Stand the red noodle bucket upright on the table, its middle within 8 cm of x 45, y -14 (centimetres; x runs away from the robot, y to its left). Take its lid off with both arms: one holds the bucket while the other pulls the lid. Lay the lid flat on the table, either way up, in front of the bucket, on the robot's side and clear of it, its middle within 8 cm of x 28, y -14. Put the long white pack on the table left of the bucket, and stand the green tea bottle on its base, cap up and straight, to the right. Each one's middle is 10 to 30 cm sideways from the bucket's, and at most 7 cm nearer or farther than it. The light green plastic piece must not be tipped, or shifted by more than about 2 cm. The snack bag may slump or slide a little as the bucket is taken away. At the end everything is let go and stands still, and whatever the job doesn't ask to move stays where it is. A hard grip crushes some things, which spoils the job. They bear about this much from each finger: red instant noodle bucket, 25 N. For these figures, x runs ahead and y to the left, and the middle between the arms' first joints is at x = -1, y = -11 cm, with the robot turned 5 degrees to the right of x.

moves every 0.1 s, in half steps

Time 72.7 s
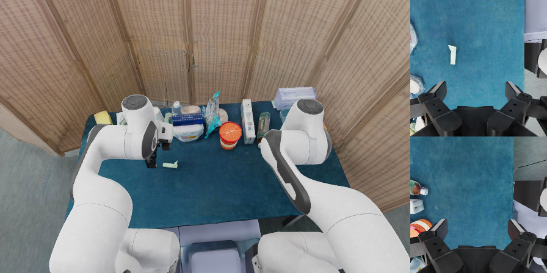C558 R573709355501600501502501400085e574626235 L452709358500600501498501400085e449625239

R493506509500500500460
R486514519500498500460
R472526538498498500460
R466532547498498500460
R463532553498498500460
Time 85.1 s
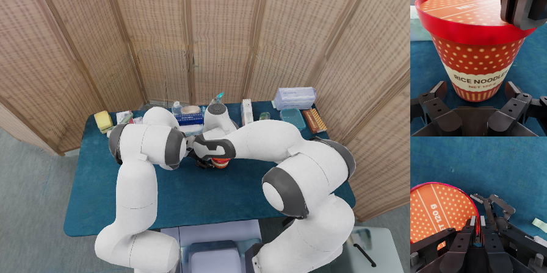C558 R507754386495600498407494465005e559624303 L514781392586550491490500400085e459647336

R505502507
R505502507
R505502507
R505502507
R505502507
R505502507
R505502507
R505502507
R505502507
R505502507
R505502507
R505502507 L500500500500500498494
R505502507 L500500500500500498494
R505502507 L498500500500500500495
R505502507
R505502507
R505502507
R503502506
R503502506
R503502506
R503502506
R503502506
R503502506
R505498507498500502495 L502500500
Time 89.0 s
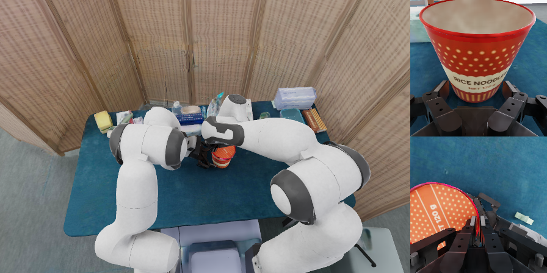C558 R510745386476597491410474466005e564622299 L516781392586550491490500400078e460647336

R500476504
R500476504 L502502502
R500480504 L502502500
R499486506
R499492506
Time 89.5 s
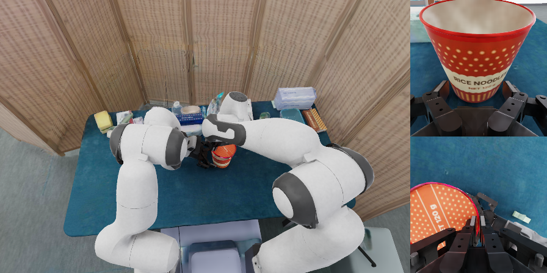C558 R510742386476597491410474466005e564621297 L516781392586550491490500400078e460647336

R499494506
R499494506
R499494506
R500496504
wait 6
L500498500500500500507
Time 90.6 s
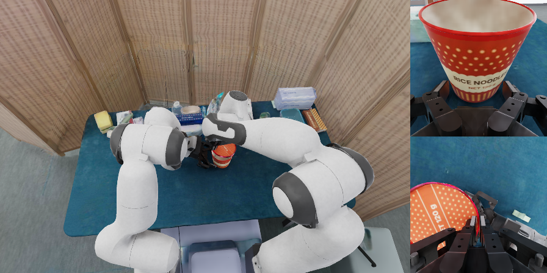C558 R510741387476597491410474466005e564621297 L516781392586550491490500400079e460647336

L500498502500500500507
L488492503
L474486504
L451474504
L440468502
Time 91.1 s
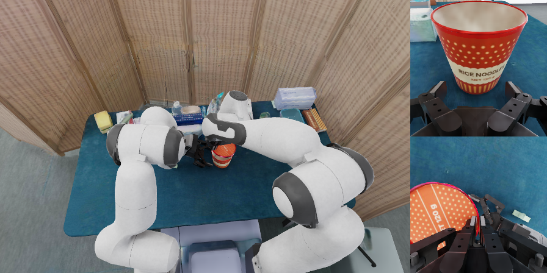C558 R510741387476597491410474466005e564621296 L510778393586550492490500400085e458645335

R503500486500494500495 L438464500
R507502472500488498495 L440466497500500502500
R513504447502482498495 L443464491500500504500
R516502433502476498495 L443462489499500506500
R519502427504474498495 L443462485499500506500
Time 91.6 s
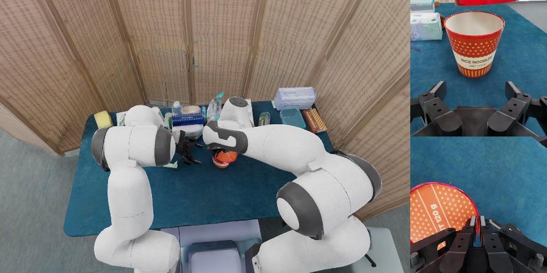C558 R512742378479597488415476454005e565620291 L496770392585552492491500400085e453639330

R516502431502474498495 L443464485499500508500
R516504433502474498495 L443464483499500508500
R518506431502474498495 L443462483499500508500
R518504431504474496495 L443462483499500508500
R518502431504474496495 L443462483499502508500
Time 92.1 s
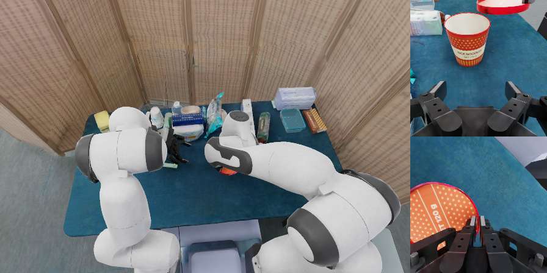C558 R517743361484598486428479434005e567618278 L481762389581558492491500400085e449632321

R516506431504472496495 L443462485501502508500
R518512433502472498495 L443462483501500508500
R516526439504470498495 L444464481499498508500
R511536445506468497495 L446464481499500508500
R504554458508470497495 L443462485499500508500
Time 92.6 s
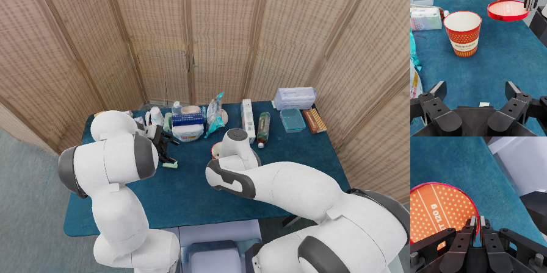C558 R520748345491599486449484416005e570617268 L467752386577564493490500400085e445626311

R501562470508472497495 L443464485499500508500
R499566484508474499495 L443464483499500506500
R499568488508474497495 L443464483499500508500
R497568488508474497495 L443464483499500508500
R495568488508476497495 L445462483499500508500
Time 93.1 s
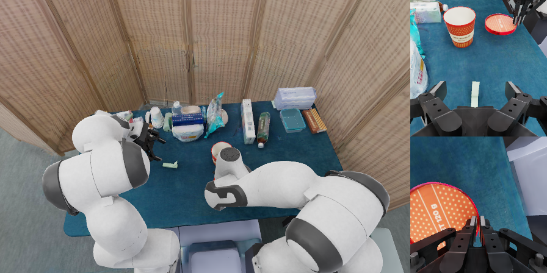C558 R520767339498600492473492404005e564618279 L451742382572569493491500400085e442622301

R499540494504486500495 L469476489
R500532496504490500495 L471482491500500504500
R500530496504490498495 L471482491499502506500
R499542494504490498495 L461476490499500506500
R500528496 L477480492
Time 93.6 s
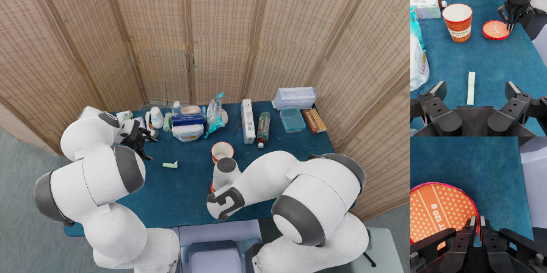C558 R519776337499600495483495402005e560620290 L443737380569572493490500400085e441621297

R504510504 L485490493
R502504502 L486494495500500504500
R502510498 L480488494
R502512500 L482488494
R502508502 L486490495
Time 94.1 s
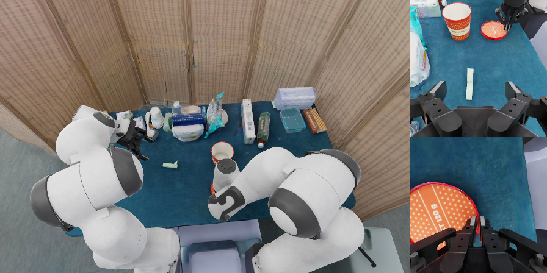C558 R520779337499600495483495402005e559621293 L439735379568573494491500400085e440620294

R500506502 L486494497500500502500
R500506500 L486490497
R500508500 L486490495500500502500
R502506500 L492494495
L496498498
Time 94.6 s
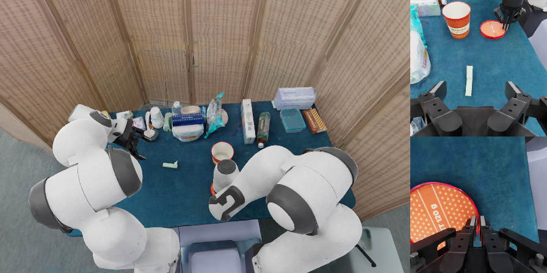C558 R520780337499600495483495402005e559622295 L437733379567574494491500400085e440620293

hold
hold
R502500500500500500517
R500500500500500500517
R500500498500500500515
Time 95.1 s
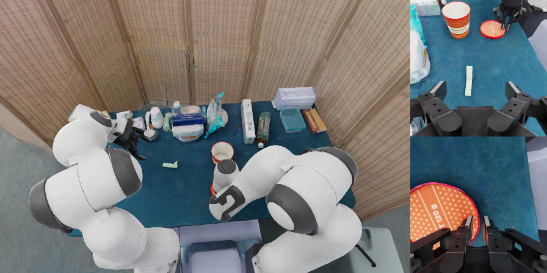C558 R520780337499600495483495402016e559622295 L436733378567574494491500400085e440620293

R500500500500498500506
R500484500
R500470500
R519442512502492498537
R536428521504482496537
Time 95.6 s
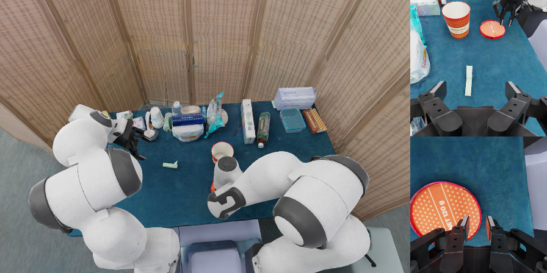C558 R520775338500600496486496401026e561620289 L436734378567574494491500400085e440620293

R563428540505472494533
R572436549505464494525
R570446551505466494516
R562450546505470494508
R548458541505470494500
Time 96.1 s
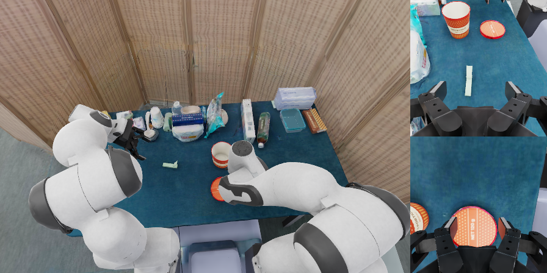C558 R537758351505600502517502402059e569617272 L436733378567574494491500400085e440620293

R544464544504472496500
R540472550504474496500
R537474554505474494500
R533480559505474494500
R528488563502474496500
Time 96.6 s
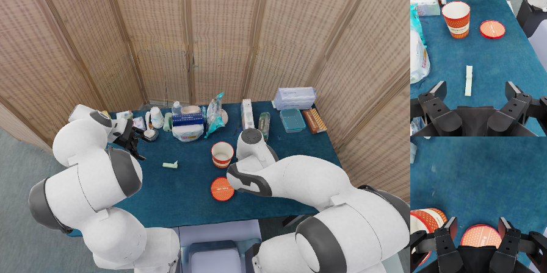C558 R547751365508599508541505409059e571617273 L436733378567574494491500400085e440620293

R522494568502474496500
R518496570504474496500
R514498570504474496500
R514500568504476496500
R516500570504476496500
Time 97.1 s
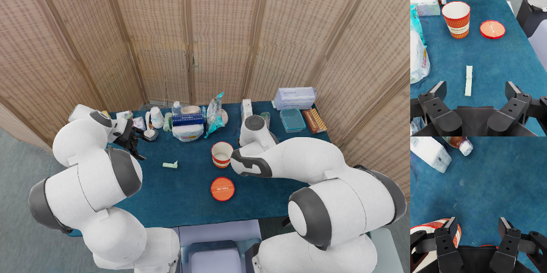C558 R551750381508599513559506420059e570618284 L436733378567574494491500400085e440620293

R514500570504476496500
R514500570504476496500
R514500570505474494500
R514500570504474496500
R514498570504476496500
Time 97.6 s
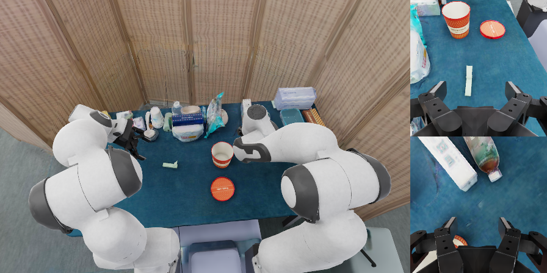C558 R555751401509598520578506438059e570621298 L436733378567574494491500400085e440620293

R512498571504476496500
R510500571504476496500
R512504571504476496500
R514504570504474496500
R510506569504474496500
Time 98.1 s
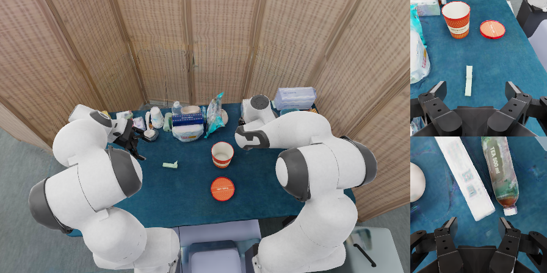C558 R558752417508597525589505455059e570626309 L436733378567574494491500400085e440620293

R506506569504476498500
R504512571504476498500
R506514571504474498500
R504518569504474496500
R502518568504476498500
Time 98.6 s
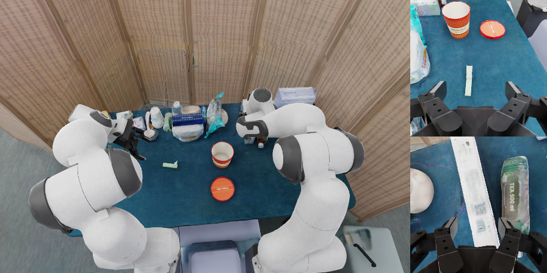C558 R560756436504595530598502479059e572634322 L436733378567574494491500400085e440620293

R498518562504478498500
R499516552502482498500
R498512540502484498500
R496504524502492500500
R498502520502494500500
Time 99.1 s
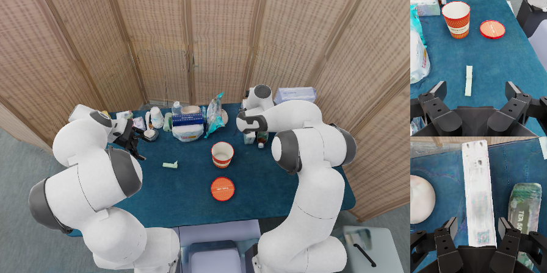C558 R561760447502595533600501492059e574641330 L436733378567574494491500400085e440620293

R500504518500492500500
R498504522502492500500
R500504518500494500500
R497500516502494500500
R497502516500494500500
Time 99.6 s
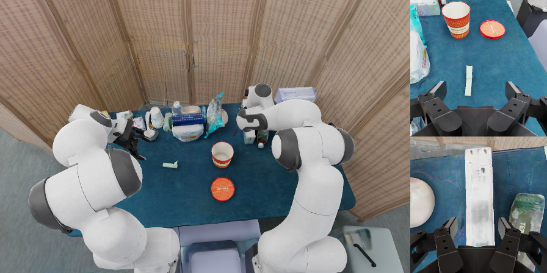C558 R561761451500594534600500498059e576644333 L436733378567574494491500400085e440620293

R499502514500494500500
R499502514500494500500
R497498508
R498498504
R498496500
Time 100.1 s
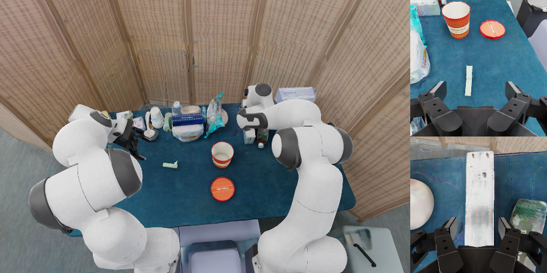C558 R561763453500594534600500501059e576646334 L436733378567574494491500400085e440620293

R498496500
R498496500
R498496500
R498496500
R498496500
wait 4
R502508496
